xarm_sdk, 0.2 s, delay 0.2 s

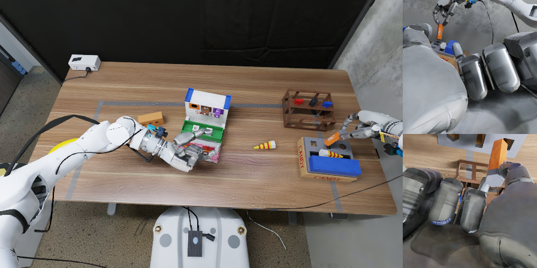R 509 -490 191, -5 17 -98, -83 54 14, 20, tips -60 -149 228, -59 -179 229, -28 -145 132, -7 -147 129, 13 -153 122. L 458 -39 239, 31 -84 45, -80 -49 -35, 38, tips -69 144 219, -70 192 220, -33 152 123, -12 153 120, 8 159 113. Camera 157 1 848, 46 0 -89, 1 -100 0
right.set_servo_cartesian([509.4, -490.4, 190.7, 171.9, 6.7, -124.0])
right.set_gripper_position(181)
right.move_thumb(-60.1, -149.5, 228.3)
right.move_index(-58.7, -178.6, 228.8)
right.move_middle(-28.2, -145.2, 131.7)
right.move_ring(-7.2, -146.8, 129.1)
right.move_little(12.6, -152.9, 122.1)
left.set_servo_cartesian([457.8, -38.7, 238.8, -38.2, -55.0, 154.1])
left.set_gripper_position(339)
left.move_thumb(-69.3, 143.6, 218.9)
left.move_index(-69.6, 192.1, 219.7)
left.move_middle(-32.6, 151.8, 122.5)
left.move_ring(-11.6, 153.2, 120.2)
left.move_little(8.3, 159.5, 113.2)

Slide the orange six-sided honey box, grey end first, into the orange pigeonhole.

right.set_servo_cartesian([511.4, -370.9, 213.9, 161.8, 18.9, -121.5])
right.set_gripper_position(33)
left.set_servo_cartesian([457.8, -39.2, 239.8, -38.1, -55.0, 154.0])
left.set_gripper_position(364)
left.move_thumb(-68.9, 144.4, 218.7)
left.move_index(-69.3, 191.2, 219.5)
